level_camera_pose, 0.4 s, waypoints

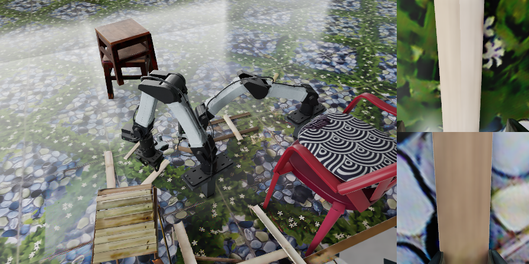R -23 1035 943, -15 99 6, 28 -2 96, 26. L -215 987 804, 2 100 -1, 84 -2 -54, 57. Camera 1049, -1 70 72, 100 1 0
R494759486485599506528498596026 L446747451502600499584498446057

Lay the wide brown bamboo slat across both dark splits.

R493751485483598506528499596021 L446747451502600499584498446058
